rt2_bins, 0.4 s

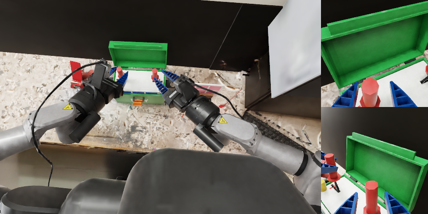R 421 42 217, 65 73 -20, 74 -67 -1, 34. L 434 189 200, 80 -37 -46, -39 -92 7, 40. Camera 125 17 914, 26 2 -97, 8 -100 0

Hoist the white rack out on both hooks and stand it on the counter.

0 131 131 127 127 130 128 168 129 128 128 109 90 92 154
